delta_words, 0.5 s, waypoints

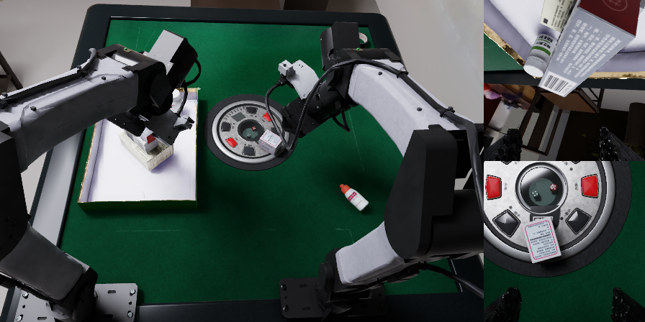R 159 578 463, -23 92 33, 77 -4 63, 58. L -184 553 453, -44 75 49, -44 30 -85, 50. Camera 704, 6 85 52, 100 -7 0

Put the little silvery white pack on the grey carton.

R left 24 down 39 away 3 tipaway 6 ccw 13 tipleft 1 L left 18 up 24 near 7 tipaway 4 ccw 13 tipright 14 close 1
